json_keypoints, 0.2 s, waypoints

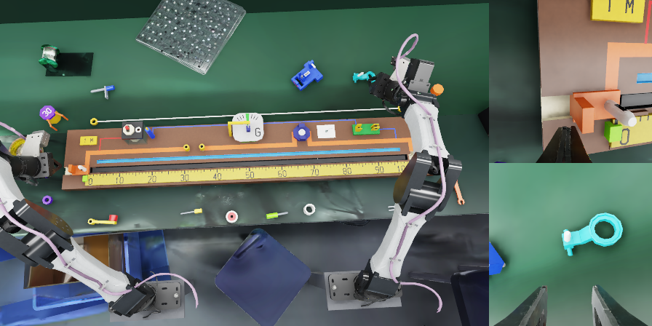R 599 -408 92, 66 19 -73, -21 -89 -42, 30. L 378 564 90, 25 -24 -94, -1 -97 25, 0. Camera 81 24 1084, 27 -1 -96, -5 -100 0
{"right": {"points": [520.2, -430.9, 179.5, 604.0, -386.1, 102.2, 593.8, -430.1, 81.5]}, "left": {"points": [347.9, 592.7, 202.1, 378.3, 553.8, 92.3, 378.4, 573.2, 87.3]}}

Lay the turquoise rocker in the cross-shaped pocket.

{"right": {"points": [536.5, -432.1, 168.0, 625.1, -381.9, 100.0, 621.4, -426.0, 79.9]}, "left": {"points": [348.8, 593.8, 202.0, 378.5, 553.7, 92.4, 378.6, 573.0, 87.2]}}
